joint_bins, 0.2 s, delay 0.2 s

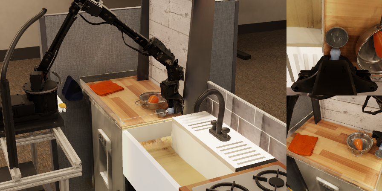R joints -22 31 7 14 45 144, 376 -131 21, 17 9 -98, -8 99 7, 21. Camera -220 -1189 543, 39 84 -37, 91 -42 1

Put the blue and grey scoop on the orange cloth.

128 119 130 126 135 130 30
